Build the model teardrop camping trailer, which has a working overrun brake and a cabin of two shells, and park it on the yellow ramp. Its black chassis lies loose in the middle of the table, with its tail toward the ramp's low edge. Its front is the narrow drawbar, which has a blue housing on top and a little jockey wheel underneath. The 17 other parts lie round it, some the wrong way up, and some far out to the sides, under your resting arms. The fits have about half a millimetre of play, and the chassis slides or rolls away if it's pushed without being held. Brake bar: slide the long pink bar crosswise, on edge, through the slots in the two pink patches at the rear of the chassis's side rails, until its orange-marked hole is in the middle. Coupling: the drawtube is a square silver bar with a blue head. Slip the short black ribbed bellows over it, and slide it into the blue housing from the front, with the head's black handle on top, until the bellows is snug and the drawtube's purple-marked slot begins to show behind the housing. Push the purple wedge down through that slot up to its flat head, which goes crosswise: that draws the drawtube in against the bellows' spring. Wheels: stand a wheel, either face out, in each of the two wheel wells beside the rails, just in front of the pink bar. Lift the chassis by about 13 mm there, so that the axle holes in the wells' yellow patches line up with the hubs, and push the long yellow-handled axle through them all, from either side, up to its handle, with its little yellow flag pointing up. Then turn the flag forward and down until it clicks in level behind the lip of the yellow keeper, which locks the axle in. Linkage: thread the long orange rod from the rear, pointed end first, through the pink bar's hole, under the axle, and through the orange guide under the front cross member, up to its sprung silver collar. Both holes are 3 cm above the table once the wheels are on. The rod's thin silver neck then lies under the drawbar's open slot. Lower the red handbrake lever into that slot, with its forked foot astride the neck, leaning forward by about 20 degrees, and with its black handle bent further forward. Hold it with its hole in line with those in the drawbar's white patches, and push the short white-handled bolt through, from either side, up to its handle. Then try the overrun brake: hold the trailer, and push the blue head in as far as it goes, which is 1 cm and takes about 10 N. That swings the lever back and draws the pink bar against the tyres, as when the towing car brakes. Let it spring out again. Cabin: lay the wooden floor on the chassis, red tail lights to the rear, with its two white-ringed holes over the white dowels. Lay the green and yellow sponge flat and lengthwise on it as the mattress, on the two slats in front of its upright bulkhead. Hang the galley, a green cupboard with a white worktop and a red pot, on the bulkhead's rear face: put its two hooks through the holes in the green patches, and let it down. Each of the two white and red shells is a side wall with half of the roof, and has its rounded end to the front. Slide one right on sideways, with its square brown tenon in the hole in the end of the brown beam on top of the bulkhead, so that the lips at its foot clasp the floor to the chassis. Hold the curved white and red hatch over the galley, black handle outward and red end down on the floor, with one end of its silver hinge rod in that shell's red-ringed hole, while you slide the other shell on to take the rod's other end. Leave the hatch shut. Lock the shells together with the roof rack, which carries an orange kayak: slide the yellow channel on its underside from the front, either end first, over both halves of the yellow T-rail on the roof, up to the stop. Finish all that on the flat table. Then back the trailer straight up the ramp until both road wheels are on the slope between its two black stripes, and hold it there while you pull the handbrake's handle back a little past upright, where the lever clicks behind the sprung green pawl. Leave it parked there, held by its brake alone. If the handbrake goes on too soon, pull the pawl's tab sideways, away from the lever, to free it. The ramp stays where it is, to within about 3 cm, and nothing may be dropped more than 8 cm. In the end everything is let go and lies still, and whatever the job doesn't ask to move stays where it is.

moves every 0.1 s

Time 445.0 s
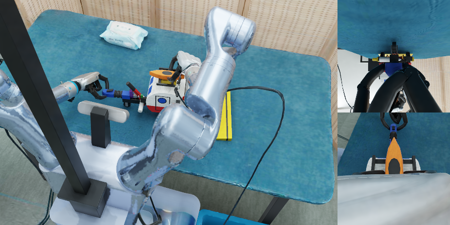C554 R501712445426567511511496599027e535620392 L441747452586549487515500599027e362668406

R511503501500503497490 L493503503
R511503501499503497490 L493503502
R511503501499502498490 L493503502
R511503501 L493503502
